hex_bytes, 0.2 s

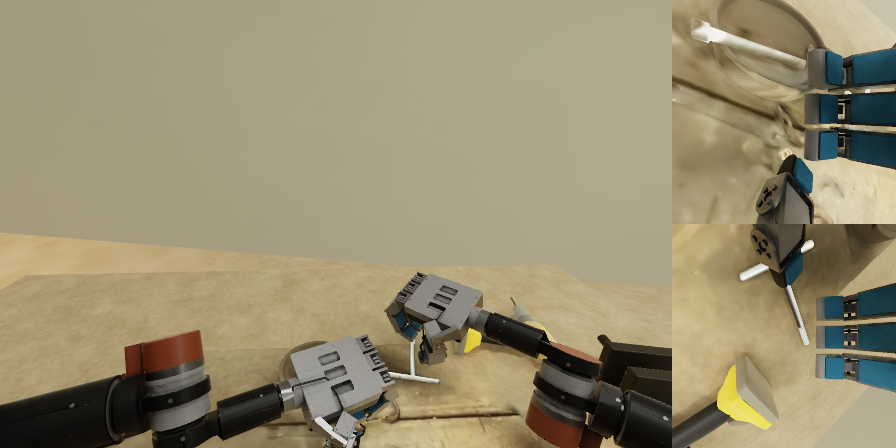R 180 489 563, 17 96 24, 23 20 -95, 28, tips -99 -65 136, -96 -107 133, -70 -122 129, -44 -137 125. L 40 517 395, -8 95 29, 56 -20 80, 2, tips -98 77 127, -80 84 110, -54 97 105, -28 110 95. Base. Camera 547, 0 35 94, 100 0 0

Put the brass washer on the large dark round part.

800800800800800800C8180080080080080080080080080080080080081C80F8318057FC7E5F7C8008008008008008007F980D8117FB80B812800800800
